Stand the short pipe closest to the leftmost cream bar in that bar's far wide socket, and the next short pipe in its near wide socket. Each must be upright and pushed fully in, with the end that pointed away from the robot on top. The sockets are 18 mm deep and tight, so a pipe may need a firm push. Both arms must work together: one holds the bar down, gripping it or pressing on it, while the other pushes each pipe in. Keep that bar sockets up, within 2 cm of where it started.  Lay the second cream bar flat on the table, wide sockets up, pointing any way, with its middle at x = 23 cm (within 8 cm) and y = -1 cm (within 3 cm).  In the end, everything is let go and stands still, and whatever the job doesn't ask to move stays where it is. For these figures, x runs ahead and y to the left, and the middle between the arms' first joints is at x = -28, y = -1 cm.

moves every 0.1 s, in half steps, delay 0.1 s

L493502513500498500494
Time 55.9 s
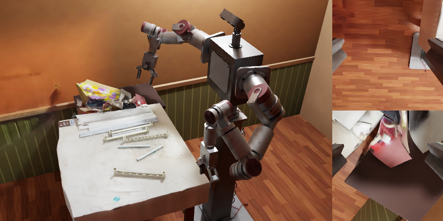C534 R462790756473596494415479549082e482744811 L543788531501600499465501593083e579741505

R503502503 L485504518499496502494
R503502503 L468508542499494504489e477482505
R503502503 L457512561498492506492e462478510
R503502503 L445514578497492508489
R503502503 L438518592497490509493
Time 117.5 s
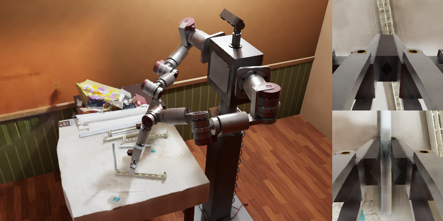C534 R459826641467594493495505600011e507747708 L454822583474596508529500596000e533717553

R557502514501500473500
R559500513501500473500
R559502514501500473500
R560500515501500473500
R560500515501500473500
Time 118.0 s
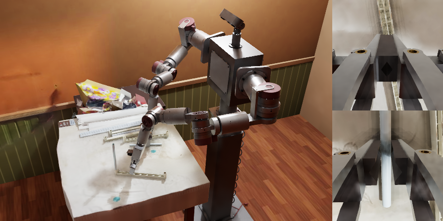C534 R474826644490599494496505600012e505746708 L454822583474596508529500596000e533717553

R561502513501498473500
R557500512501500473500
R555500513501500473500
R539500510502500482500
R525500507502500488500
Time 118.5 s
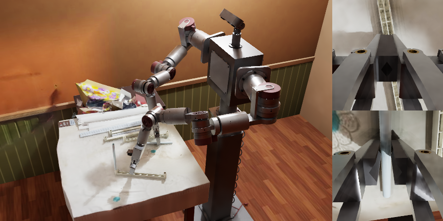C534 R489827648513599496496505600012e503745709 L454822583474596508529500596000e533717553

R512500502
R504500501
hold
hold
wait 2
R500500500500500500490
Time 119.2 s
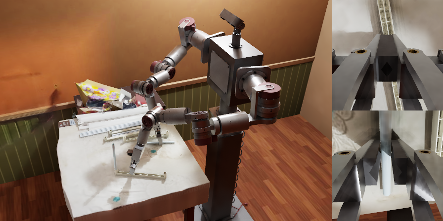C534 R491827648517598496496504600012e502744709 L454822583474596508529500596000e533717553

hold
R500500500500500500490
R500500500500500500490
R500500500500500500490
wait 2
R500490500
R500480500
R501468496494498504490
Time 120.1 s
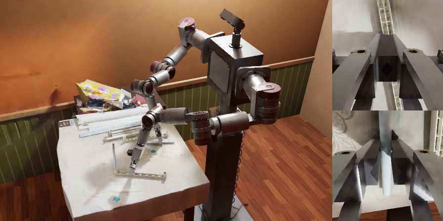C534 R491825648518598497496504600011e503745709 L454822583474596508529500596000e533717553

R502458494490494509490
R506462496481488517490
R507462492473482522490
R513474492469478527490
R512480489465478532490
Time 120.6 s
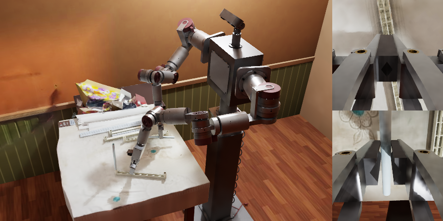C534 R491814645504598480483520597011e508757716 L454822583474596508529500596000e533717553

R514484490463476533490e519582583
R512484489463476533490e507574594
R507484492463476533490
R510484491463476533490
R511484493463476533490
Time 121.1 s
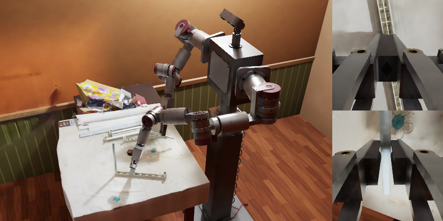C534 R493806641483582446453542578011e514775737 L454822583474596508529500596000e533717553

R511484493463476532490
R508486494465476532490
R508484494465476534490
R508484490465478532490
R507486486466478530490
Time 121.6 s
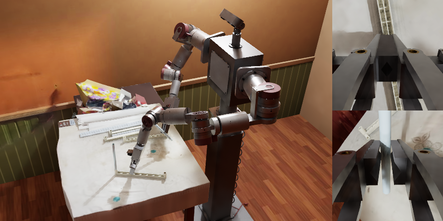C534 R496799636477550417424544548011e517784765 L454822583474596508529500596000e533717553

R505488462472482526490
R499492442478486520490
R499488408482490515490
R496488386488492511490
R502482374488492509490
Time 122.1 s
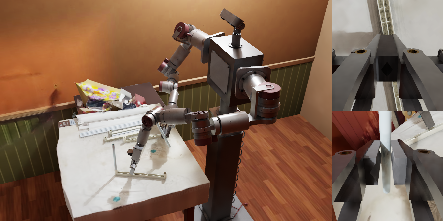C534 R496797621482528406411536528011e511782769 L454822583474596508529500596000e533717553

R502480369489494507490
R501484371491494507490
R502484374491494507490
R497490395494494506490
R496496416494496506490
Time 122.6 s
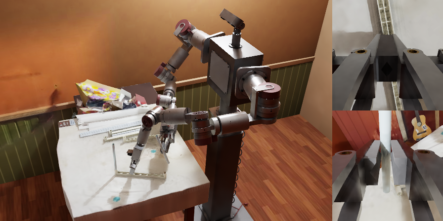C534 R496796590485520403408532521011e505776742 L454822583474596508529500596000e533717553

R490504445496498505490
R492508468
R490508486
R494506494
R497504497
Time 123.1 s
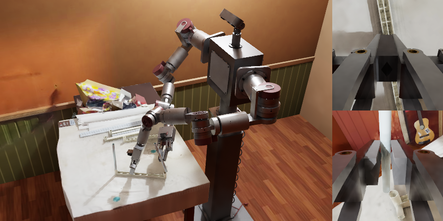C534 R493799580486518403407531519011e503769730 L454822583474596508529500596000e533717553

hold
hold
hold
L499502502
L499506502
L499508502
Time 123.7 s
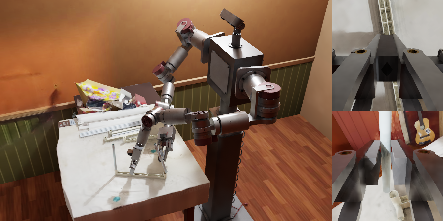C534 R493799580486518403407531519011e502768729 L454822582473596508529500596000e533717553

L501508503
L501506503
L499508502
L499508502
L501508503
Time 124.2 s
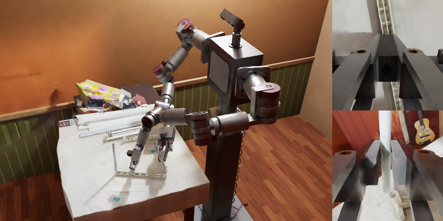C534 R493799580486518403407531519011e502768729 L453823583473596508529500596000e533718554

L501506503
L501504503
L504504501
L504502501
hold
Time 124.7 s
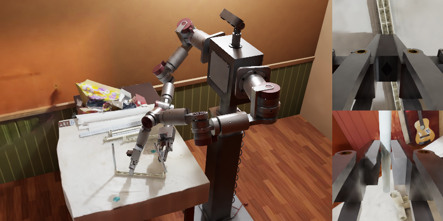C534 R493799580486518403407531519011e502768729 L453823583473596508529500596000e533718554

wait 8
R499500502
R499502504
R496502505
R496502505
R496502505
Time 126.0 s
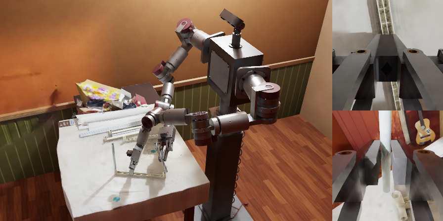C534 R493799580486517402407531519011e502768730 L453823583473596508529500596000e533718554

R497502503
R497502503
R497504503
R499506504
R499504502
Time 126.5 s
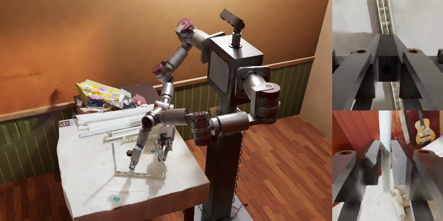C534 R493799581486517402407531519011e502769730 L453823583473596508529500596000e533718554

R497504503
R497504503
R497506501
R500506500
R500504500
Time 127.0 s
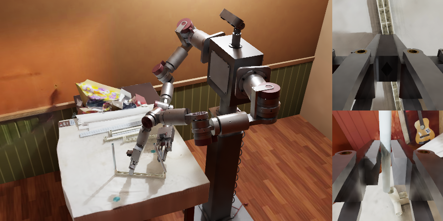C534 R492800582486518403407531519011e501769731 L453823583473596508529500596000e533718554

R500504500
R500506500
R500504500
R500504500
R499506502
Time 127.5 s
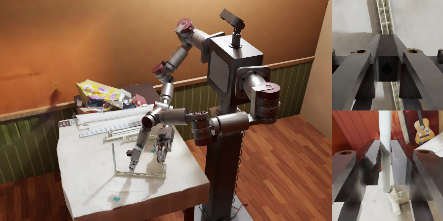C534 R492801582486517402407531519011e502769731 L453823583473596508529500596000e533718554

R500506500
R500506500
R500500500
hold
R498500499
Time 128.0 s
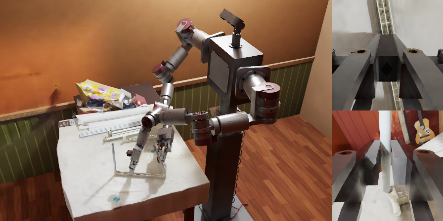C534 R492801581486517402407531519011e502769730 L453823583473596508529500596000e533718554

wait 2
R499502502
R499504502
R497504501
R495502502
R490502503
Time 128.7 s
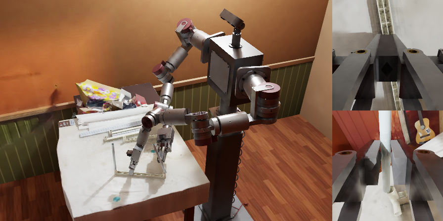C534 R492801581486517402407531518011e501768730 L453823583473596508529500596000e533718554

R489502502
R489502502
R489502502
R493500502
hold
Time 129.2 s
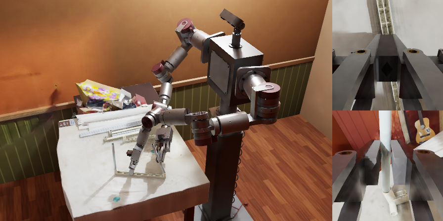C534 R490802582487517402407532518011e500768730 L453823583473596508529500596000e533718554

hold
hold
R499502504
R501500504
R501502504
R502504505
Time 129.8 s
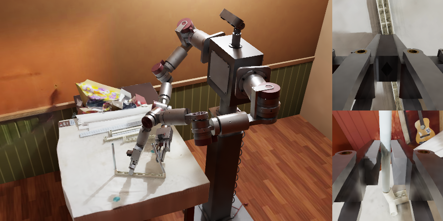C534 R490801582487517402407531518011e500768731 L453823583472596508529500596000e533718554

R503504503
R506508500
R504506499
hold
hold
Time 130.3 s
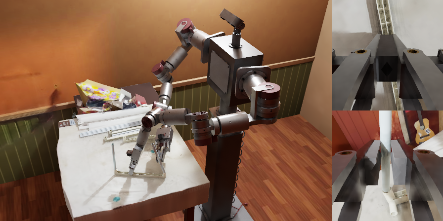C534 R490802582486517402407531518011e501769731 L453823583472596508529500596000e533718554

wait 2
L503502499
L503504499
hold
R503502499501500503490
R504502499502500507490
R509502499502500513490 L502502501
R513504498503500516490
R515504499505500517490
R515504499506500519490
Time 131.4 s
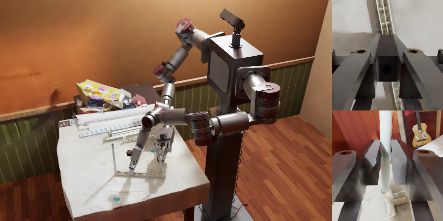C534 R492801582484516403404521519011e504770731 L453823583472596508529500596000e533718554

R515506499506500519490
R517506500506500519490
R515508499505500517490
R513510500504500514490
R508510501502500507490
